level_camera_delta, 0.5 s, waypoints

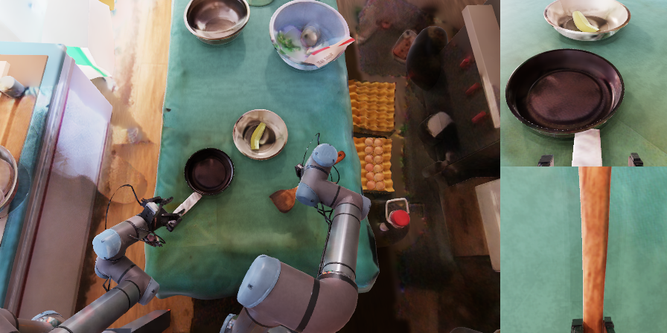R 228 1232 314, -6 100 -5, 61 -1 -79, 18. L -261 1158 210, 49 71 51, 72 -1 -69, 60. Camera 1283, 1 95 30, 100 -1 0

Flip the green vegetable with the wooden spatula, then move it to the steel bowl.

R501500497500501499482 L500500500
